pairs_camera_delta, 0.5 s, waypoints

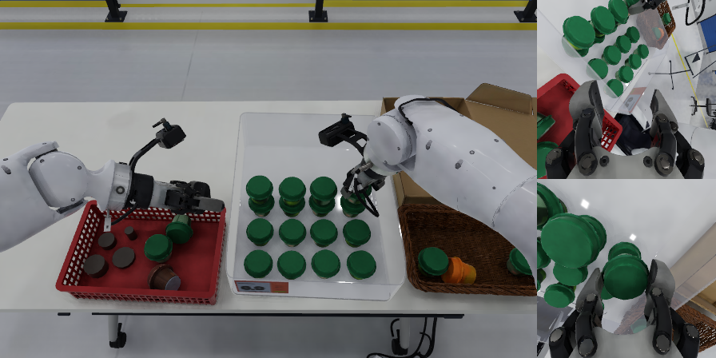R 188 17 811, -12 38 92, 83 -46 30, 60. L -100 41 680, 87 17 47, 46 9 -88, 65. Camera 773, -2 -57 -82

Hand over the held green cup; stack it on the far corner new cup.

R: position x=+0 y=+7 z=+9 rotation rx=-0.1 ry=+0.0 rz=-0.1 grip=-11 | L: position x=-5 y=-1 z=-1 rotation rx=+2.4 ry=-4.2 rz=+1.0 grip=+1
